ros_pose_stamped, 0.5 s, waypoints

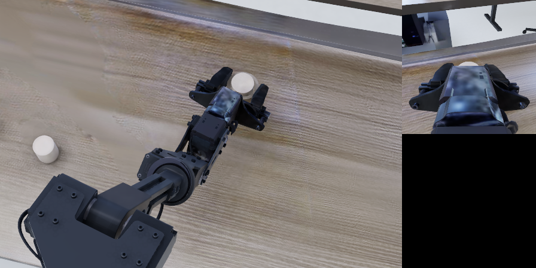R 378 -96 81, 90 -25 -36, -27 -96 -1, 41. Camera 3 -122 836, 37 8 -93, 21 -98 0
pose: {position: {x: 0.3781, y: -0.0955, z: 0.0812}, orientation: {x: 0.817, y: -0.113, z: 0.560, w: 0.074}}
gripper: {position: 0.0407}

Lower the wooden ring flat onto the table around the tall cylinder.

pose: {position: {x: 0.3782, y: -0.0956, z: 0.0467}, orientation: {x: 0.821, y: -0.104, z: 0.557, w: 0.071}}
gripper: {position: 0.0344}
